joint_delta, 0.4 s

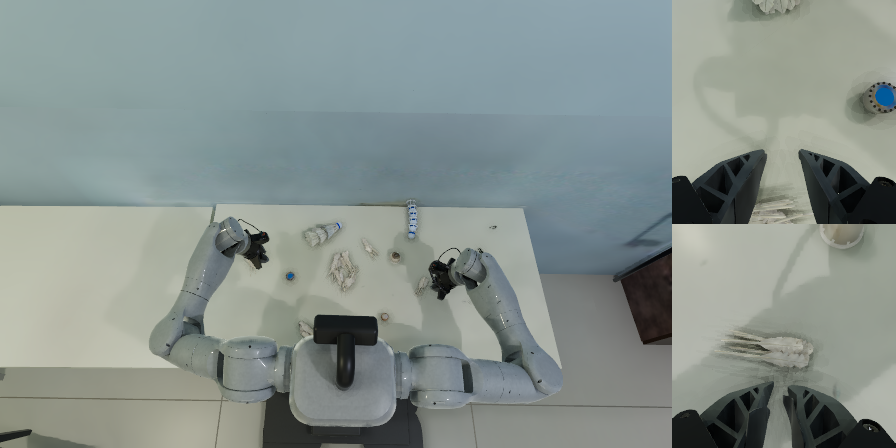R joints -88 -24 77 -104 0 34 69, 349 -315 36, 11 27 -96, 93 -37 0, 14. L joints 66 -35 -64 -91 7 38 -75, 426 282 49, 16 -33 -93, -90 -44 0, 25. Camera -116 15 1334, 47 1 -88, 4 -100 1

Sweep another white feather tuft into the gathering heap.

R500500500500500500500501 L610516364515558505472501
